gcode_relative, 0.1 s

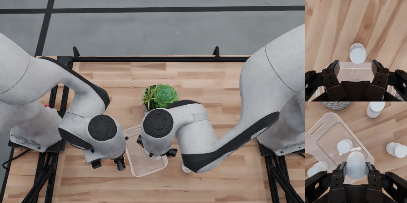R -110 17 169, 4 0 -100, -36 -93 -2, 35. L -117 156 115, 0 0 -100, 92 38 0, 60. Camera -318 24 1052, 41 1 -91, 1 -100 -1

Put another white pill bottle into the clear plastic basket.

T1 G91 G1 X0.0 Y0.0 Z0.0 A-0.1 B-0.1 C0.0 S0.1
T2 G91 G1 X0.2 Y0.5 Z-0.2
